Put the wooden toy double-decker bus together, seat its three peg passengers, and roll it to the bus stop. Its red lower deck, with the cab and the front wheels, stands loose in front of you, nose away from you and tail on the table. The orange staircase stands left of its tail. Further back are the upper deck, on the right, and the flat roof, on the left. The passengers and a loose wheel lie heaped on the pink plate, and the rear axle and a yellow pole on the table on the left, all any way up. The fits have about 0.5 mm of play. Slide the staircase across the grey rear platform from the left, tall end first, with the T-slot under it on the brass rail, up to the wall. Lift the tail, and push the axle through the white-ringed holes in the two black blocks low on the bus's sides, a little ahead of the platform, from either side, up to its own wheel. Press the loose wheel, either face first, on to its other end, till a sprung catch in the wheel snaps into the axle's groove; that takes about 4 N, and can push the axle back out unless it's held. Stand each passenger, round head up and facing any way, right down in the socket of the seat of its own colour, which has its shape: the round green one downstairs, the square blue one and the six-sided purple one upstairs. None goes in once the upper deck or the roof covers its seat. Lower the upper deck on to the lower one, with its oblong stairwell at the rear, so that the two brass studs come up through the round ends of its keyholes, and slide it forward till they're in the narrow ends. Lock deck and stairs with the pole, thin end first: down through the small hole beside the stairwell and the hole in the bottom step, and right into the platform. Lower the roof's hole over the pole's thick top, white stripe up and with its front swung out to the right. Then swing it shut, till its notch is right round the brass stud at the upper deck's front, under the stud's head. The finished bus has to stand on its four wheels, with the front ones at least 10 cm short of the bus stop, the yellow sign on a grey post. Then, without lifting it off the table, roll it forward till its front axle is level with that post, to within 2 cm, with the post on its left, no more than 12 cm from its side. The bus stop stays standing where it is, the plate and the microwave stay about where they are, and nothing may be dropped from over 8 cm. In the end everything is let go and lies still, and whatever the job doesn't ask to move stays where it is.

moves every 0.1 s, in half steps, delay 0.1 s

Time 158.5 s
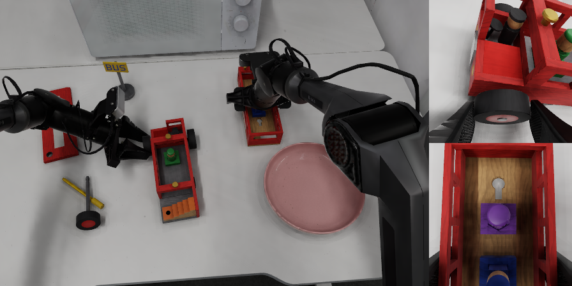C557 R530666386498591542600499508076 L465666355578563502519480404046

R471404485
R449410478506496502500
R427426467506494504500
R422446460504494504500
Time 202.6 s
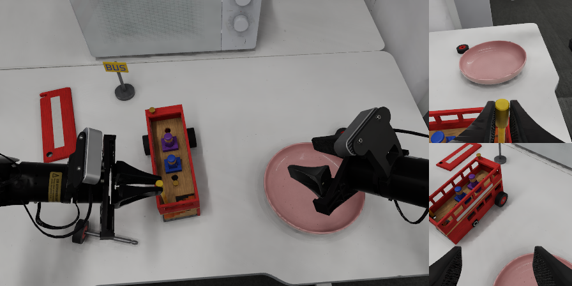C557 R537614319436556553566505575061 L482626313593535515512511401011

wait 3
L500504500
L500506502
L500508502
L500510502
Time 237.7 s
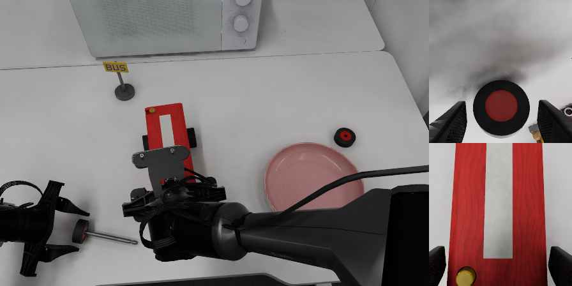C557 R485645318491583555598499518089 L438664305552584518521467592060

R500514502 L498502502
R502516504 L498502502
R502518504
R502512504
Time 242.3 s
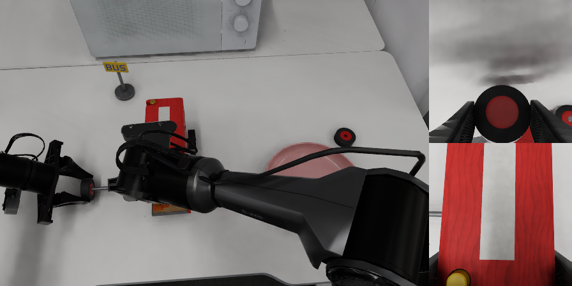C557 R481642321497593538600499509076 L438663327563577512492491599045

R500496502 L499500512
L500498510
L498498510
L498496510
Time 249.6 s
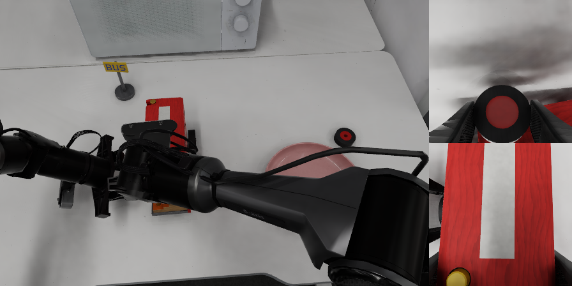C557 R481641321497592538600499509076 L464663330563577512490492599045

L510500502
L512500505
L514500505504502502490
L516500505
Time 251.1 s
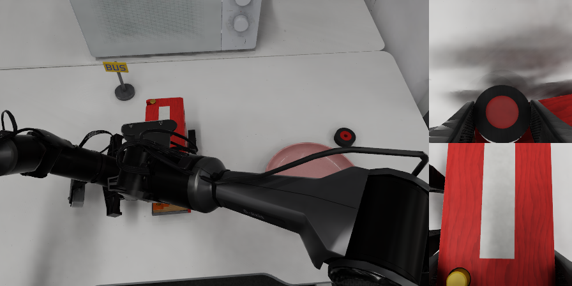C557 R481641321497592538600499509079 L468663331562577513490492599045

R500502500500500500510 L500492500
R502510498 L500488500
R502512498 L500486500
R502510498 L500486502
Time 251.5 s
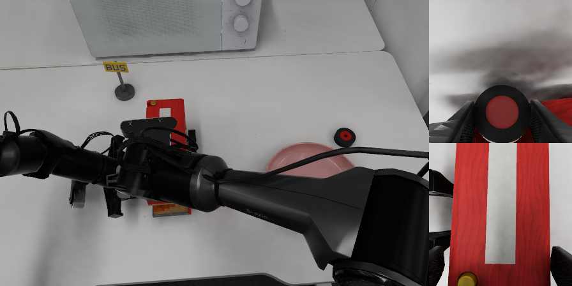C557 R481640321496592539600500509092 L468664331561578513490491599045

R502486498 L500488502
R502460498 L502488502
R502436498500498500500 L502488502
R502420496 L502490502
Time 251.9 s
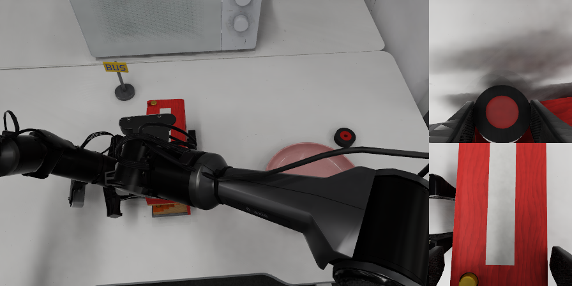C557 R481637322496592540600500509092 L468664331561578513491491599045

R504412498504494506500 L502494500
R506408500506492508500
R508416502508490510500
R521444525508482496500
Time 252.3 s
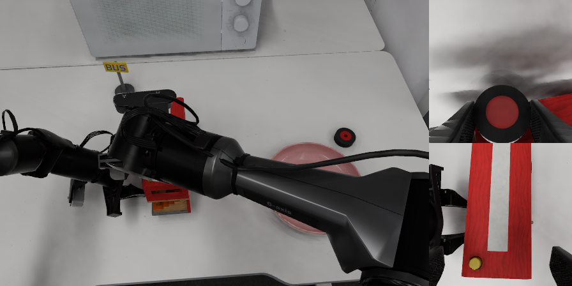C557 R481623323493590542599503511092 L468663331561578513491490599045

R538474548507476482500
R536494544505480480500
R542506548505478476500
R546514554503474472500
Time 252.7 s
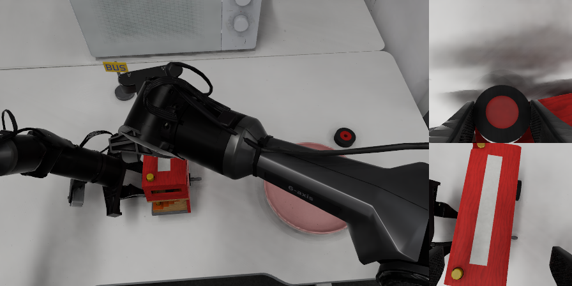C557 R486618329494589545598496521092 L468663331562578513491491599045

R536516544503476476500
R542524548501476472500
R546528552501474470500
R536526542499476474500
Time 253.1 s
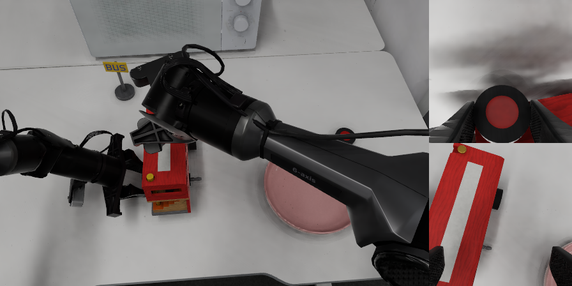C557 R493619337500589545593484532092 L468663331562578513491491599045

R544530544499476474468
R548534546497474472468
R540530538497478476482
R546534540495476472500
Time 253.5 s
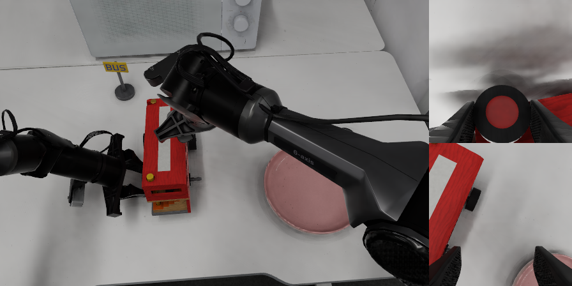C557 R501623344507589545585471543061 L468663331562578513491491599045

R554538542493474470500
R545534534493476474500
R551536534491476474500
R556538537491474472500
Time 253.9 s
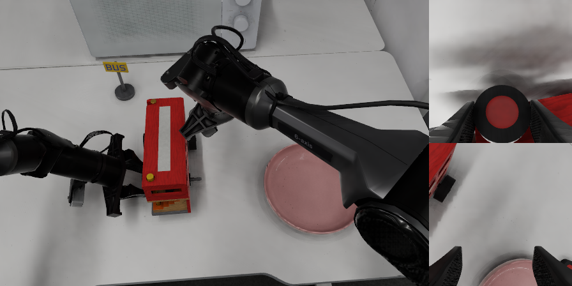C557 R509627350514589544575462554061 L468663331562578513491491599045

R547534528491476476500
R555538530489476475500
R561540531487474473500
R551534526489478477500
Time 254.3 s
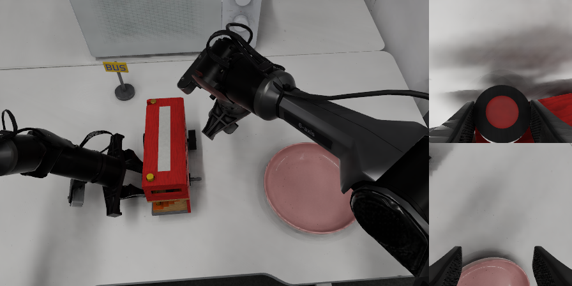C557 R518631355520589541563456564061 L468663331562578513491491599045

R557538525487476475500
R563540525485474475500
R551536520487478479500
R557538521483476477500
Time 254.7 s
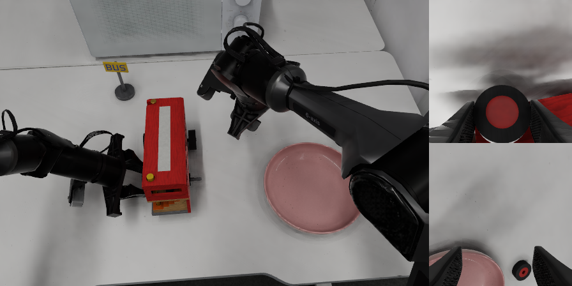C557 R528635360527589538549453574061 L468663331562578513491491599045

R565538521481474475500
R553534516483476479500
R559534515483476479500
R565538513481476479500
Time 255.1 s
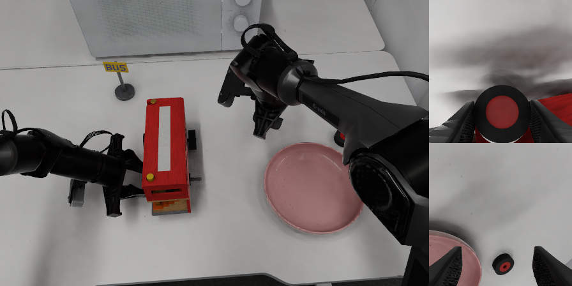C557 R538639363533588534534456583061 L468663331562578513491491599045

R556536510483478483500
R562538509479476481500
R568540507477474481500
R558534505479478483500
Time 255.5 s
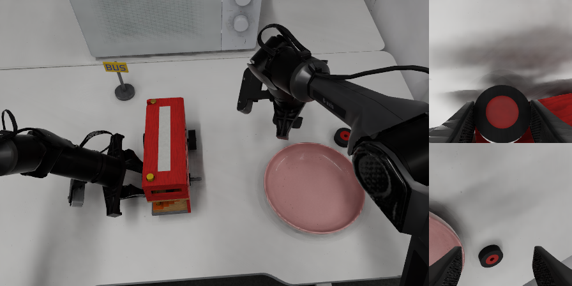C557 R547643365537588530520461590061 L468663331562578513491491599045

R564536503477476483500
R568540501475474483500
R558536501479478485500
R562538497477476485500
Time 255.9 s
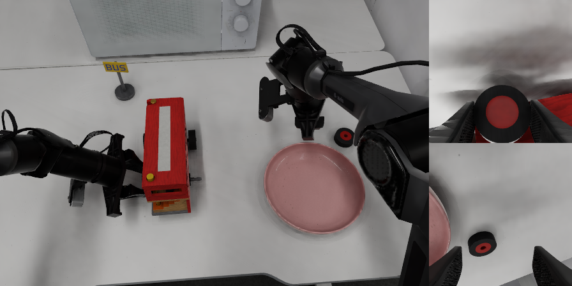C557 R558648366542588524506471595061 L468663331562578513491491599045

R568538495473476485500
R556534494476478489500
R554534492476480489500
R546532492478480491500
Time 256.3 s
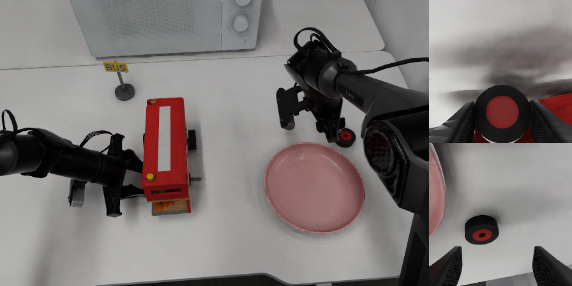C557 R568652366545587519494482598061 L468663331562578513491491599045

R544530490480482493500
R540528490482484493500
R526522491486488495500
R518524493488490497500
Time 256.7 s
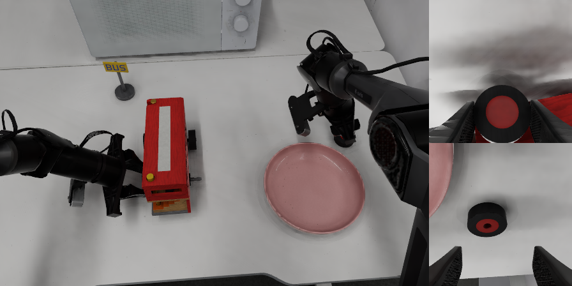C557 R575655365547587515485491598061 L468663331562578513491491599045

R514526493490492498500
R514528493490492498500
R512528493490494498500
R512526493490494498500
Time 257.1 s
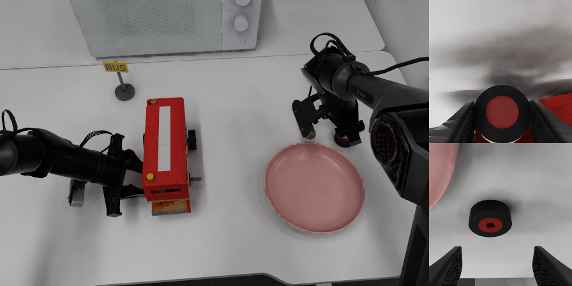C557 R577657365548587514482494598061 L468663331562578513491491599045

R512526493490494500500
R510522492492494500500
R508518494494496500500
R504516494
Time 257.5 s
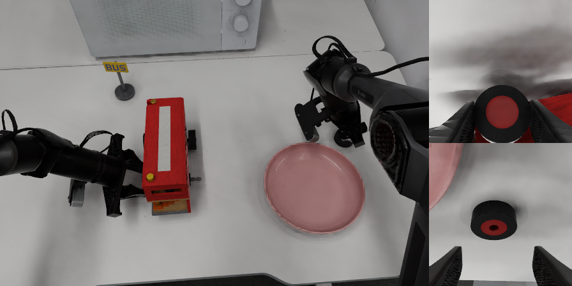C557 R579659365548587513480497598061 L468663331562578513491491599045

R502514494
R502512494
R502512494
R500510494
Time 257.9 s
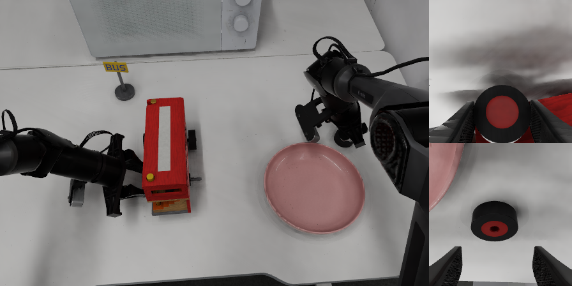C557 R579660364548587512479498598061 L468663331562578513491491599045

R500508496
R500504498
hold
hold
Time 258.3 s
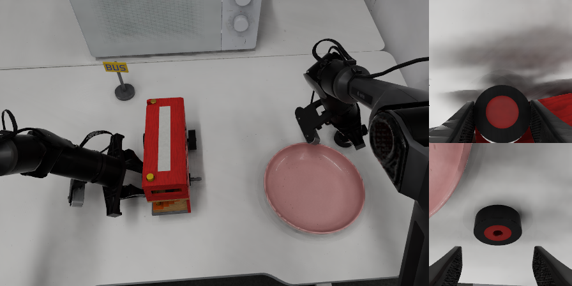C557 R580660364548587511479499598061 L468663331562578513491491599045

hold
R498512500500494500500
R498522500502490498500
R498526502502488498500
R498522504502490498500
R498518504
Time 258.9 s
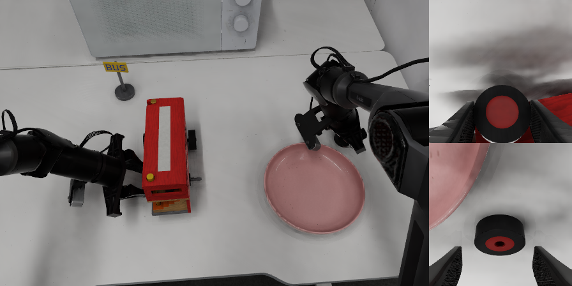C557 R580664363548587514473500596061 L468663331562578513491491599045

R498516504
R498516502
R498516502
R498510502
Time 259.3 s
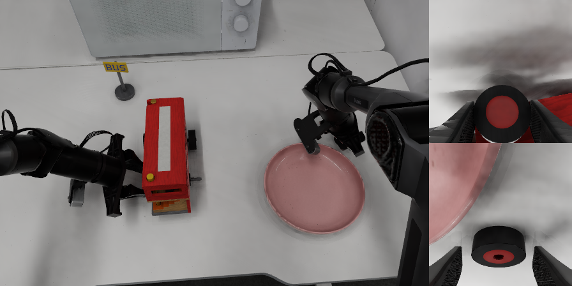C557 R580667364547587515471500596061 L468663331562578513491491599045

R498506502
R498504502
R498504502
hold
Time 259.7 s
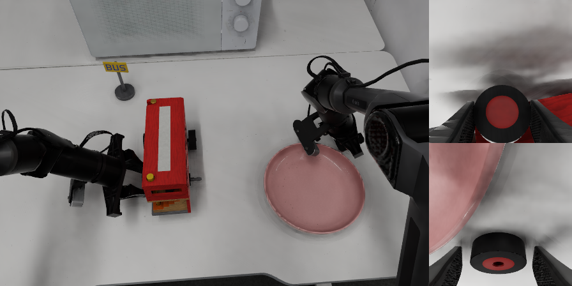C557 R580668364547587515471499596061 L468663331562578513491491599045

hold
hold
R498498500502502500476
R498498500502502500476
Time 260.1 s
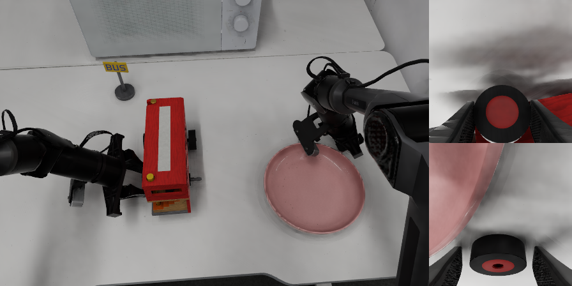C557 R580668364548587515471499596054 L468663331562578513491491599045

R498500500500500500488
R498500500500500500491
R500500500500500500492
R500500500500500500492
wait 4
R500478500
R500456500
R498426498
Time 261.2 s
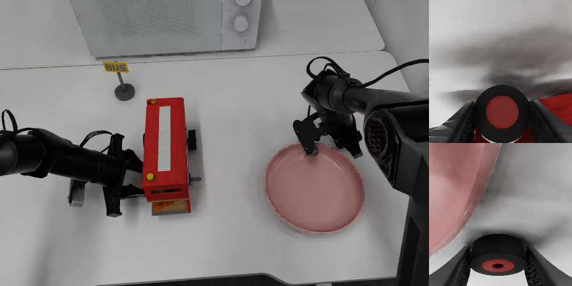C557 R580668364548587515472499596046 L468663331562578513491491599045

R498402498
R478402493512494503490
R459412486522486505490
R441440479532480509490
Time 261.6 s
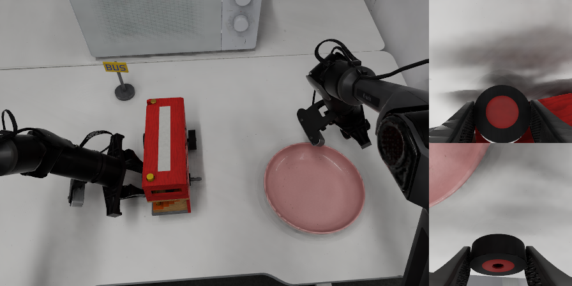C557 R579655363548586518471497595046 L468663331562578513491491599045

R433462481537478514490
R431474485541478520490
R429478487539478524490
R429478487537480530490
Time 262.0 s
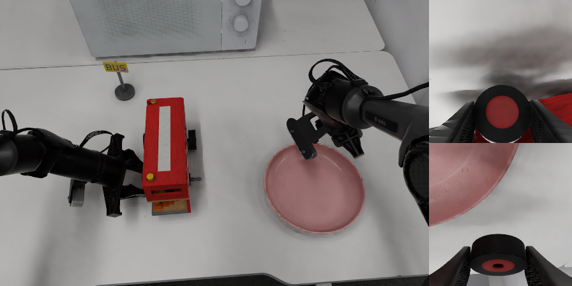C557 R569650358538584538461478589046 L468663331562578513491491599045

R429478487535480534490
R429480487530482537490
R429482485528484539490
R429482485524484543490
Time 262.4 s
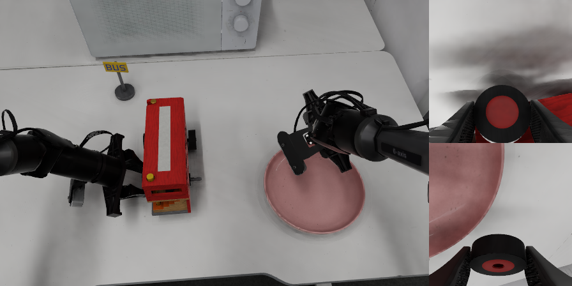C557 R558649354519582555458456580046 L468663331562578513491491599045

R429482483520486545490
R429484481512486547490
R429486477506488548490
R433484479506488548490
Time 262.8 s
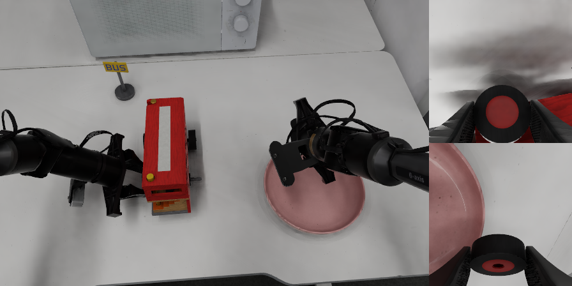C557 R547648350495578562464441572046 L468663331562578513491491599045

R435480485506490548490
R437480485502490548490
R437482485498490548490
R439484481492490550490
